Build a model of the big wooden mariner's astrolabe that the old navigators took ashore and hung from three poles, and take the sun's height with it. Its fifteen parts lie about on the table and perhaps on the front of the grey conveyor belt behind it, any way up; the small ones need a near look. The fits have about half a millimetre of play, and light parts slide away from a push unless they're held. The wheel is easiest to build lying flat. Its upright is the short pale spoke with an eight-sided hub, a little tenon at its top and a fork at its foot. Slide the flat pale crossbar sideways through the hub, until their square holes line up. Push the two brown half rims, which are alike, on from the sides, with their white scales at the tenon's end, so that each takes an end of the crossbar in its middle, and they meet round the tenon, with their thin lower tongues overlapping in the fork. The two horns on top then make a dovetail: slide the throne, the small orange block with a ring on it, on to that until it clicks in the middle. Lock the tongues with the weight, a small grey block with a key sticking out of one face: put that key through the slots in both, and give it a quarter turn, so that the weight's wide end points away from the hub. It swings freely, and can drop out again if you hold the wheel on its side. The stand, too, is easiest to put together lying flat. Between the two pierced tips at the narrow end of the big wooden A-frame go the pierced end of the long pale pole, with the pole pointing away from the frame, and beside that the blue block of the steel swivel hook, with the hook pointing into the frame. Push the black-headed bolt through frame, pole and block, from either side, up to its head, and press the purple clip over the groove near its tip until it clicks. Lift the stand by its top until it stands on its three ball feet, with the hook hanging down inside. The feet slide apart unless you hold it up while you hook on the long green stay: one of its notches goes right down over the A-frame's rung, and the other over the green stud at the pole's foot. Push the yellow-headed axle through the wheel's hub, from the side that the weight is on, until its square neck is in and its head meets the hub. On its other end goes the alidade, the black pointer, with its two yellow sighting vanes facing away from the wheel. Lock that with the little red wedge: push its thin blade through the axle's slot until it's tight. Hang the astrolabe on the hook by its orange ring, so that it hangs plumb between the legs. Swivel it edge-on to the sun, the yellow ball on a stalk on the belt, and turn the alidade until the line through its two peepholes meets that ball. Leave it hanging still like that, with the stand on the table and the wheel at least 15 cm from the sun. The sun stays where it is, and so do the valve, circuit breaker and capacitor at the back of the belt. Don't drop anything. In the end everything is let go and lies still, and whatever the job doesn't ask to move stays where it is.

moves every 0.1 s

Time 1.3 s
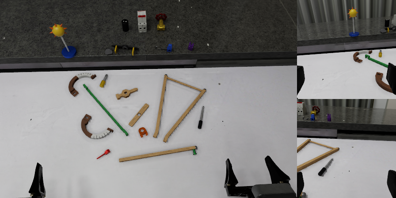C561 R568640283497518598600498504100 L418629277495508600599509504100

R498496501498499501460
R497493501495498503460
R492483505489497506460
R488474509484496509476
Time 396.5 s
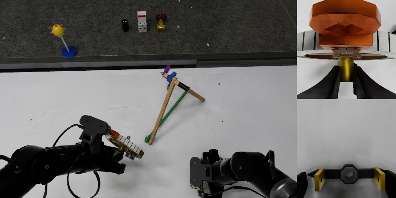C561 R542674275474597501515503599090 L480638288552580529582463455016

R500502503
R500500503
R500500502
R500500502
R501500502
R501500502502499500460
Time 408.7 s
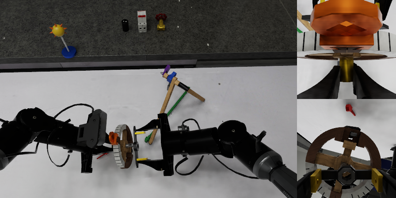C561 R493636290413550507506524403074 L478640292571570500501500400016

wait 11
R500500501
hold
R500501502
R500501502
R500501502
R500501503
R500501503
R500501503
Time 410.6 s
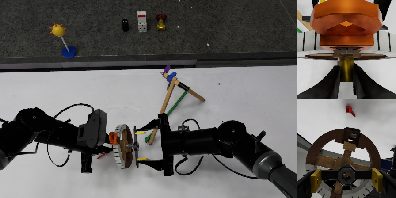C561 R494637290414550507506523403074 L478640292571570500501500400016

R500500503
R500499503
R500498503
R500498502
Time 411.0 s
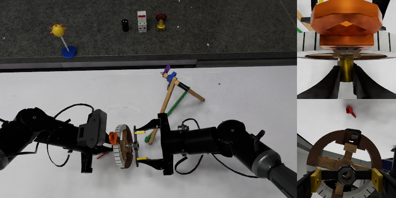C561 R494637290414550507506524403074 L478640292571570500501500400016

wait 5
R499500500
R498500500
R497501499
R497501499
R496501499
R496500499
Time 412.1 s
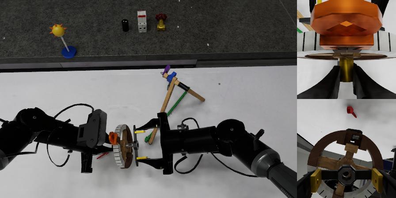C561 R493637291414550507506524403074 L478640292571570500501500400016

R495500499
R495500500
R495500500
R495500500
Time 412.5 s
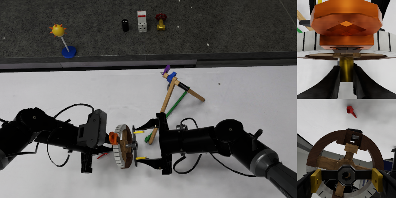C561 R493637291414550507506524403074 L478640292571570500501500400016

R496500500
R496500500
R496500499
R497500499
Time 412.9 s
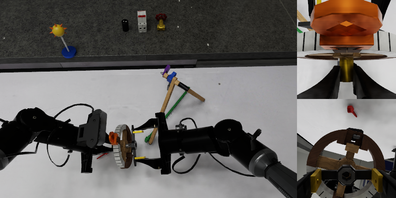C561 R492637291414550507506524403074 L478640292571570500501500400016

hold
hold
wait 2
R498501499
R497501500
